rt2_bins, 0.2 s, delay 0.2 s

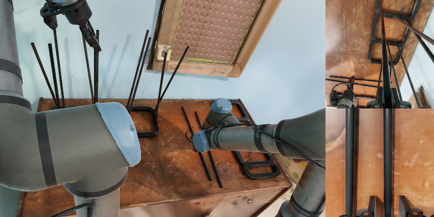R 490 -305 14, 0 0 -100, -3 100 0, 34. L 618 187 466, 8 -42 -91, 98 18 0, 12. Camera -110 198 920, 67 -28 -69, -20 -96 20

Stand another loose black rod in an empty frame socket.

0 128 128 128 128 128 128 155 128 128 127 128 128 128 255
